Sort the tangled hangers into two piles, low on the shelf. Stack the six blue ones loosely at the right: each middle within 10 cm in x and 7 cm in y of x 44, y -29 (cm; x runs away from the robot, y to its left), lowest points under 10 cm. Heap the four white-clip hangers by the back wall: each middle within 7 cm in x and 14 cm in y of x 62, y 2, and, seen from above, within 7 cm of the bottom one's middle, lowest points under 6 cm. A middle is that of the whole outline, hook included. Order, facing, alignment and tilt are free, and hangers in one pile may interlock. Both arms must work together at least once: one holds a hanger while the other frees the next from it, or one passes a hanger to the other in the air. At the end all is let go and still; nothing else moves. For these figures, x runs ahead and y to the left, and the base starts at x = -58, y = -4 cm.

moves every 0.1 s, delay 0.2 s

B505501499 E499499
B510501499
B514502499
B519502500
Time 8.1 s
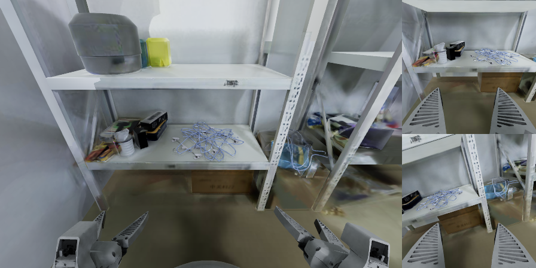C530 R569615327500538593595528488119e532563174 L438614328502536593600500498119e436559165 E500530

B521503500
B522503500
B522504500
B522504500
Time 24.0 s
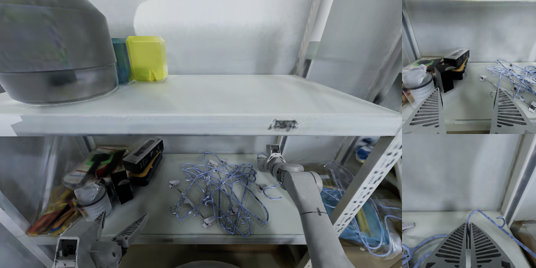C530 R582644424504549587600499496005e558607269 L442616328503536593600500497119e439561165 E500530

R498518498
R498510499500500500515
R498506499500500500515
R498504499500500500513
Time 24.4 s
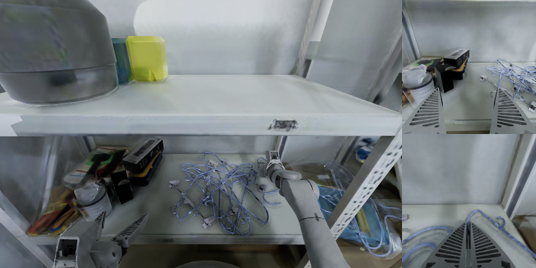C530 R582650424504549587600499496006e558608268 L442616328503536593600500497119e439561165 E500530

R499505499
R499504499
R499504498
R499503499
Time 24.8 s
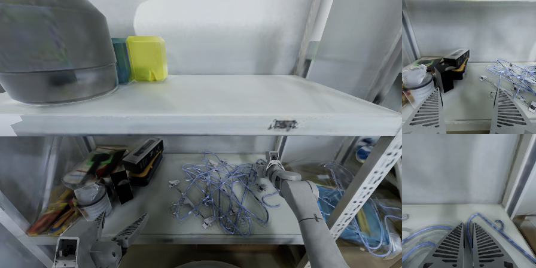C530 R582650424504548587600499496018e558608268 L442616328503536593600500497119e439561165 E500530

R499503499
R499503499
R499503499
R498503499
R498503499
R499502499
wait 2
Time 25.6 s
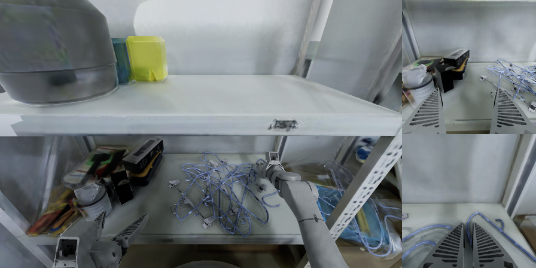C530 R582651424504549587600499496018e558608267 L442616328503536593600500497119e439561165 E500530

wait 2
R499490499
R499479497
R495470494500500501508
R493468492500500501508
R483477487500499500505
R473486483
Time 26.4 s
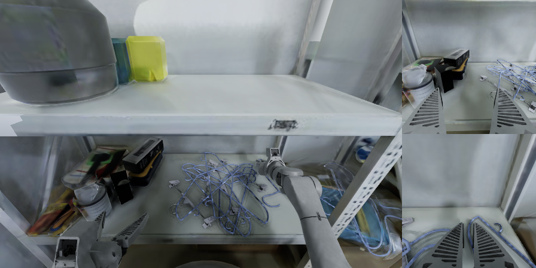C530 R580642422504549587600499496024e557608266 L442616328503536593600500497119e439561165 E500530

R458493474500498501500
R449495468500498501500
R444497464499497501500
R444497463
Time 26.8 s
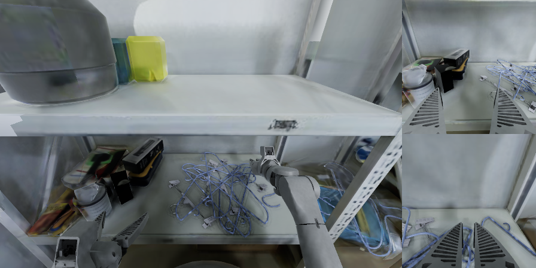C530 R564638413501548587600500499024e552609258 L442616328503536593600500497119e439561165 E500530

R446497463500498500500
R444497463500497501500
R446497463
R447496464500498500500
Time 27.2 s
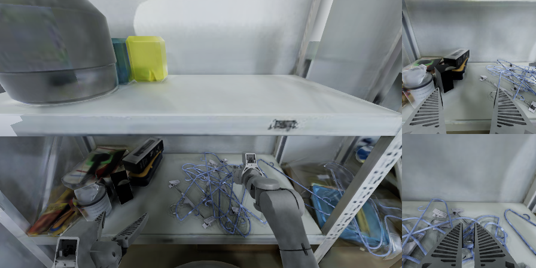C530 R540636399497549587600501503024e543610244 L442616328503536593600500497119e439561165 E500530

R447497465500497501500e488495469
R450495467
R462496475500499501500
R475496483
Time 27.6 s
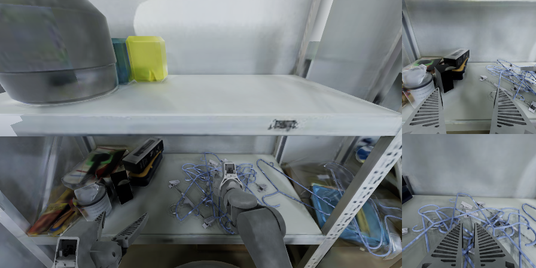C530 R517635385493549587600501507024e537607232 L442616328503536593600500497119e439561165 E500530

R491496492
R498497498e505502500
R503497501e506503503
R501495502
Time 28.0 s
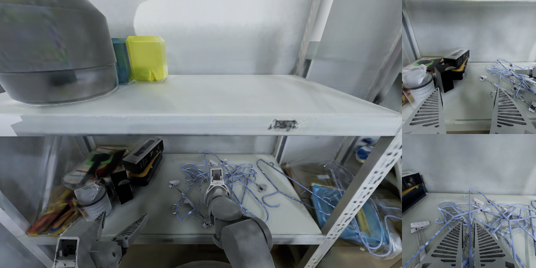C530 R510636380493550586600502507024e534606227 L442616328503536593600500497119e439561165 E500530

R501494502
R501495502
R501495502
R501496502
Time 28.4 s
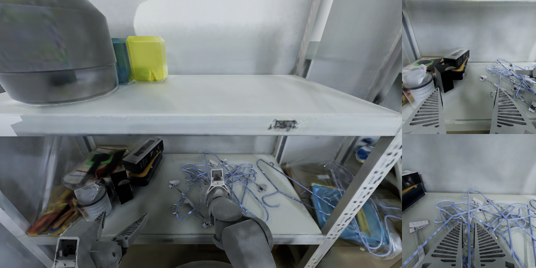C530 R511636380493550587600501507024e536607228 L442616328503536593600500497119e439561165 E500530

R500496502
R500496502
R501496502
R501496501
R500496501
R500496501
R500496501
R501496502
R501503505501499500500
R501511508501498499500
R501518508
R501518507
R501514505
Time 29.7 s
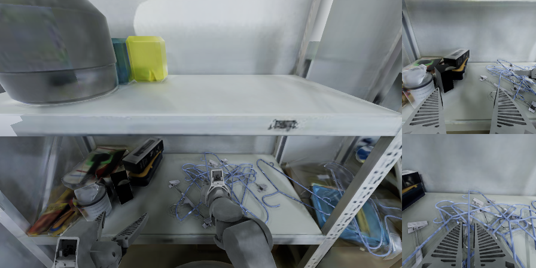C530 R510639382492548587600501509024e537607228 L442616328503536593600500497119e439561165 E500530

R500511504e509504503
R500506502501500500475e508503502
R502502502501500499475
R500500501500500500491
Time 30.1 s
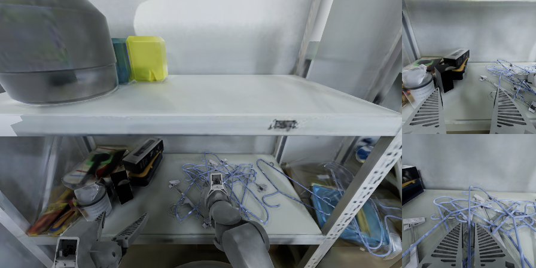C530 R511643384492548587600501509008e539608229 L442616328503536593600500497119e439561165 E500530

hold
R501502499
R501502499
R501494500
R501485500
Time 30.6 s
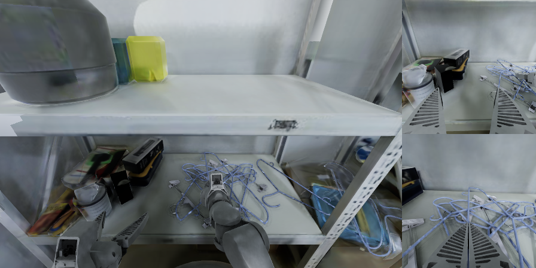C530 R511642384492548588600501509000e539608229 L442616328503536593600500497119e439561165 E500530

R501477501
R500474501
R501483501
R502492502
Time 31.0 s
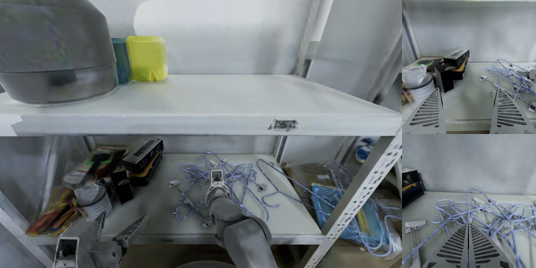C530 R510637383492549587600501509000e538608230 L442616328503536593600500497119e439561165 E500530

R503497502
R502497502
R502497501
R503498501
R503498501
R502498501
R502498501
R503498501
R503498501
R502498501
R502498501
R503497491499500499526
R504497481498500499526
R506499460496501499519
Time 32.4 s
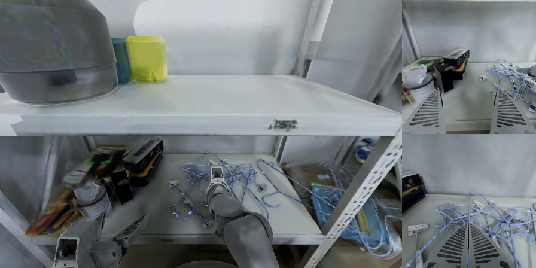C530 R510634382491549587600501509006e538607229 L442616328503536593600500497119e439561165 E500530

R508501444495501499500
R508502437494501499500
R509502436493501498500
R508502451494501499500
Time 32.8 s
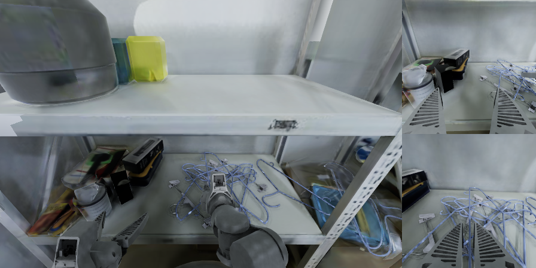C530 R511633364492553584600501508024e539605217 L442616328503536593600500497119e439561165 E500530

R507503465496500499500
R505502483
R504502493
R504500499
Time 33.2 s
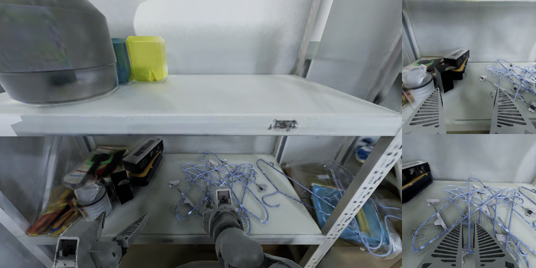C530 R512634349492558581600501509024e541602206 L442616328503536593600500497119e439561165 E500530

R503500500
R503500500
R503500500
R503500500
R503499500
R502500500
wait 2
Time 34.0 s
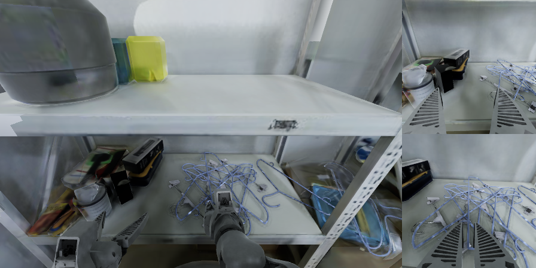C530 R513634349493558581600500508024e541601205 L442616328503536593600500497119e439561165 E500530

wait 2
R501509502
R500520503499501500500
R498527503
R496526503
R496520502
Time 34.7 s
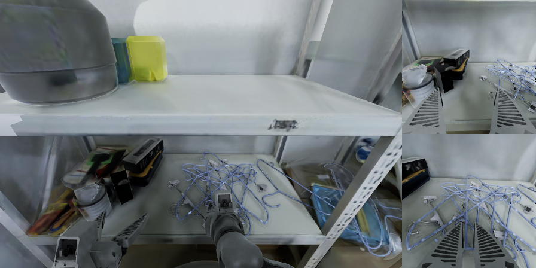C530 R514639350495558581600500507024e542602205 L442616328503536593600500497119e439561165 E500530

R497516500
R497509500500499501476
R497505499499499501476
R498504499499500501492
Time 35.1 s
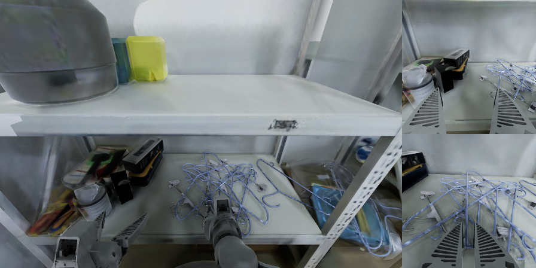C530 R513644351494558581600500507008e542602205 L442616328503536593600500497119e439561165 E500530

R498504498
R498503499
R498503499
R498495499
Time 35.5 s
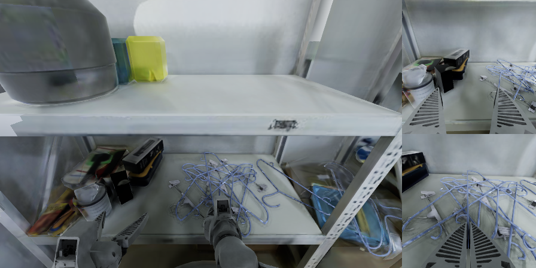C530 R513644351494558581600500507004e542602205 L442616328503536593600500497119e439561165 E500530

R498487499
R498479500
R499475502
R500483502
R500493502
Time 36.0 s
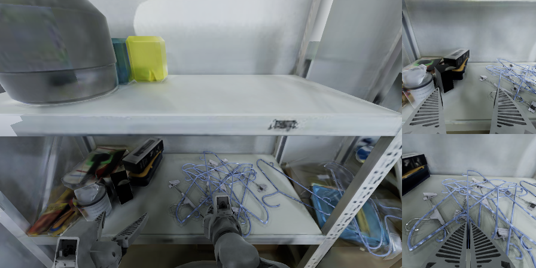C530 R513638350494559580600501507004e541602206 L442616328503536593600500497119e439561165 E500530

R500498501
R500498501
R500498501
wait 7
R510501499500502500496
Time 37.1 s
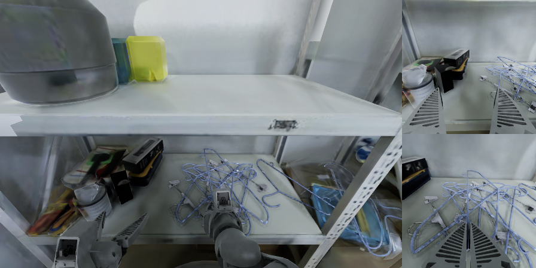C530 R513637351494559580600501507004e540601206 L442616328503536593600500497119e439561165 E500530

R521501498500505500496
R543504495500510500496
R559505493500512500496
R567506490500511499496
R565505490500508500496
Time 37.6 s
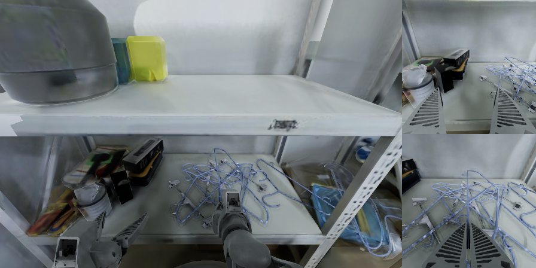C530 R529637350504559581600500495004e541600203 L442616328503536593600500497119e439561165 E500530

R565506489499507501496
R565505489499507501496
R562505490500506501496
R559505491500505501496
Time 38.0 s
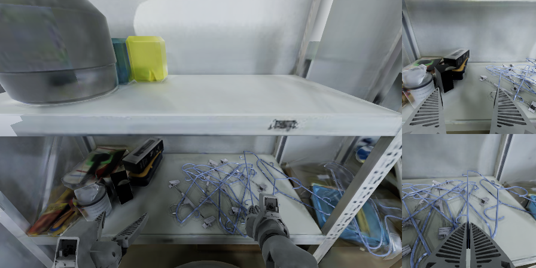C530 R558639346514559580599499483004e544599199 L442616328503536593600500497119e439561165 E500530

R542508493500503500496
R526511496500502500496
R511520497
R503528498
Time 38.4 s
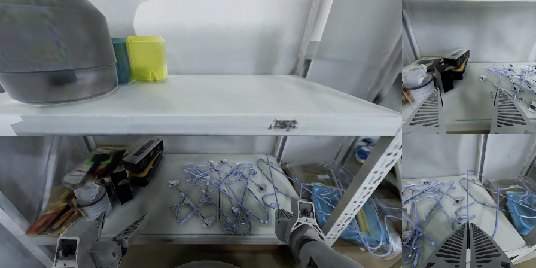C530 R577640344519558579597499477004e546598197 L442616328503536593600500497119e439561165 E500530

R499525498
R499518498
R498511498499499501522
R499507498499500501522
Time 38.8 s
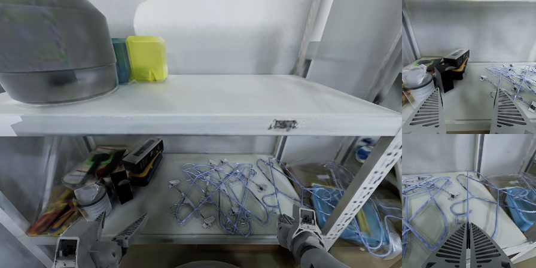C530 R578648344519558579597499477004e547598196 L442616328503536593600500497119e439561165 E500530

R499505498500500501518
R499505498e504500498
R498505498
R500505498
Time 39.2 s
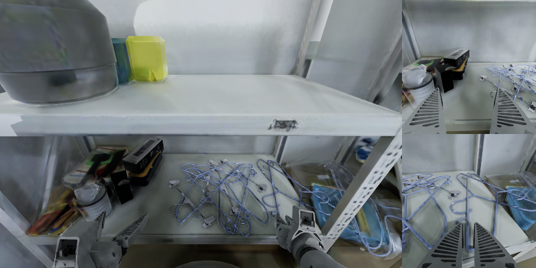C530 R578648344519558579597500477024e547597195 L442616328503536593600500497119e439561165 E500530

R500504498
R500504498
R500504498
R500504498
R500504498
R499503499
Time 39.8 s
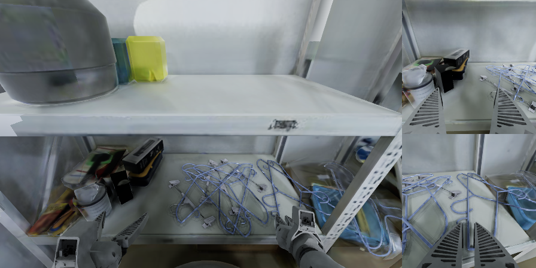C530 R578649344519558579597500477024e547597195 L442616328503536593600500497119e439561165 E500530

R499502500
hold
hold
hold
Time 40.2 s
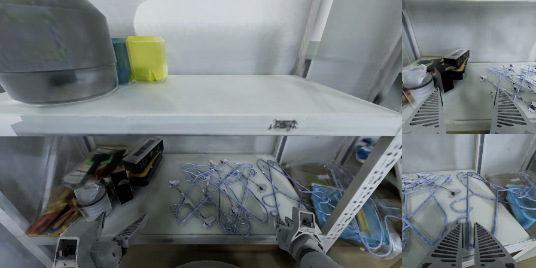C530 R578650343519559579597500477024e548597195 L442616328503536593600500497119e438562165 E500530

hold
R499490499 L507503508501502502460
R499479497 L514507516503503504460
R498468498500498500500 L528515532505506508460
R497464499501495500500 L538518545507509511460
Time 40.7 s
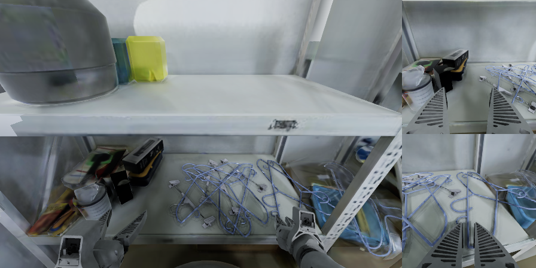C530 R578646343519559579597499477024e548598195 L445618331504535594600503495074e437568169 E500530

R496470504502490500500 L544519553505511513461
R494479507503485500500 L545520555503511514486
R491479515504479500500 L544520557500511515500
R488475521504474500500 L543520557497510515500
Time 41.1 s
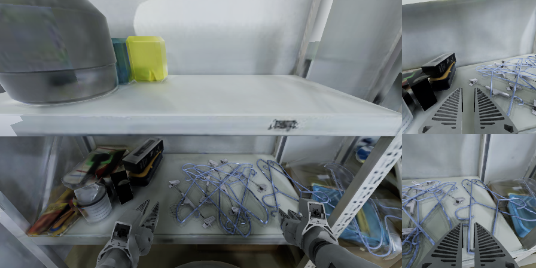C530 R576637344508558581599500490024e556600197 L462626349512531594596520482025e432588187 E500530

R486471526504474500500 L540518556494510515500
R486472527504475500500 L538517554493510515500
R490477522503482500500e550503533 L525510542494507511500
R494482517502488499500e536500526 L514504531496505508500
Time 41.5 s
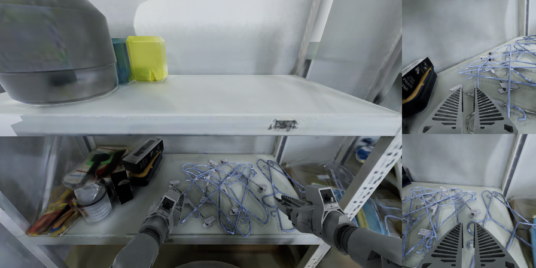C530 R571626352478553582597502525024e575603205 L481637368519542589586536465025e429605215 E500530

R497491509501494499500 L505501517498502504500
R500496504 L500500508
L498500501
L499501500
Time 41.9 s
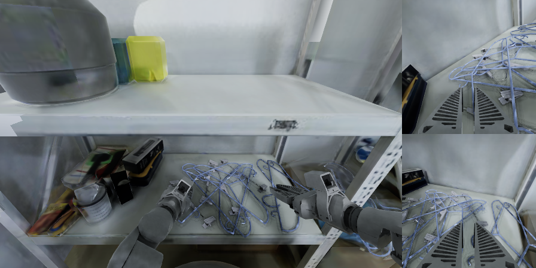C530 R570622356470552580594500535024e586604213 L485637376520546586582540460025e429610233 E500530

hold
L499510503
L498519505
L500523506
L502523505
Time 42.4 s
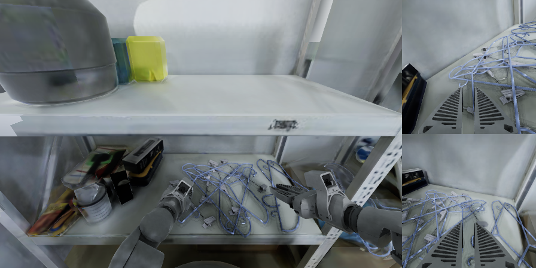C530 R570622357470552580594500535024e586604213 L485641378519546586582541460025e429610233 E500530

L502517504
L502512502
L502505501501500500475
L501502501501500500475
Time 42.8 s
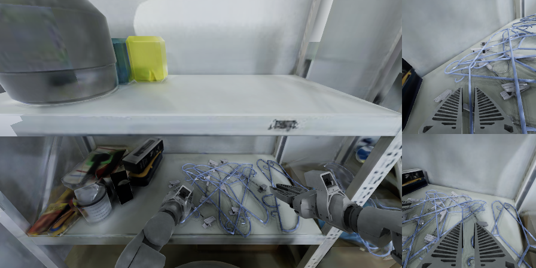C530 R569622357470552580594500535024e586604213 L485648379519547586582541460025e430610232 E500530

L501501500500500500493
L501501499500500500495
L501501499500500500495
L500501500499500500495
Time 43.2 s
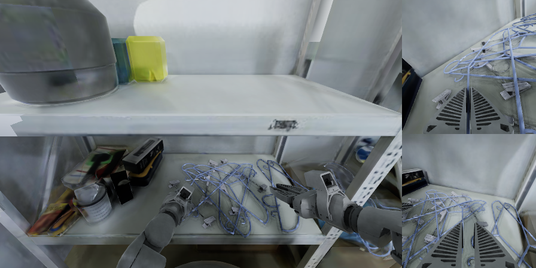C530 R569622357470552580594500535024e586604213 L485648379519546587582541460006e430610233 E500530

L500492500
L500483499
L499475500
L499473501
L499482501
L498492501
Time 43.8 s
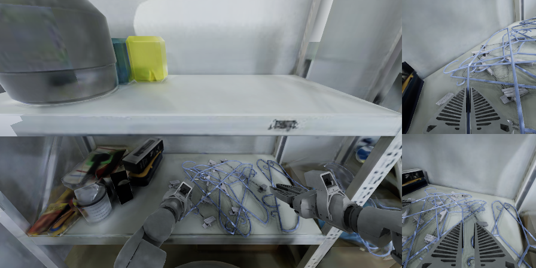C530 R569622357470552580594500535024e586604213 L486641379519547586582540459006e430610234 E500530

L499499501
L499499501
hold
hold
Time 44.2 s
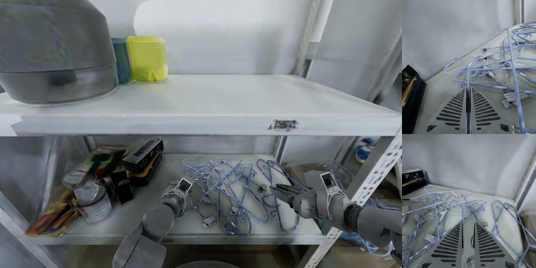C530 R569622357470552580594500535024e586604213 L486639379519547586582540460006e429610235 E500530

hold
R493500502501497499500 L499499498500505500495
R486500504502493497500 L500497495500511500495
R470500509504486493500 L503493491500521501495
R460501513505481490500 L506491488500529502495
R452499516507476489500 L506490487501532503495
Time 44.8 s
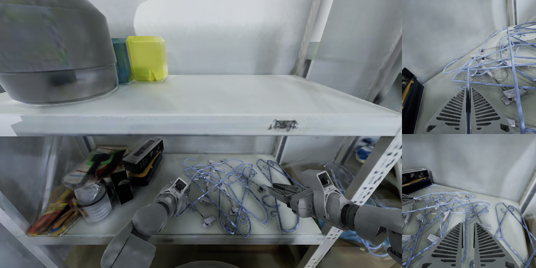C530 R563622358464551578590496544024e591602215 L486638378532548582575540447006e420606236 E500530

R449498519509474488500 L508492486501532503495
R447498520511473488500 L509492488500532503495
R447496520512473488500 L509491489500531503495
R453495520512476489500 L505490495502523502495
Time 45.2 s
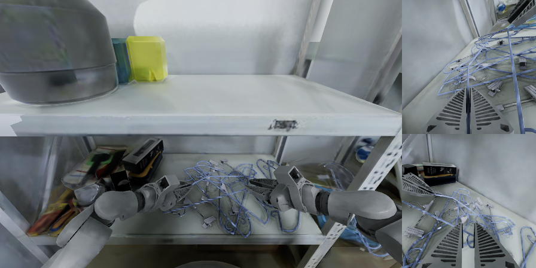C530 R541623363445550566567479572024e603599226 L490635371564549559543540419006e402596241 E500530

R457494520512478491500 L503491499502516502495
R470493517510484494500 L503495500501508501495
R482492514507490496500 L501495502
R491496507504495498500 L501498500
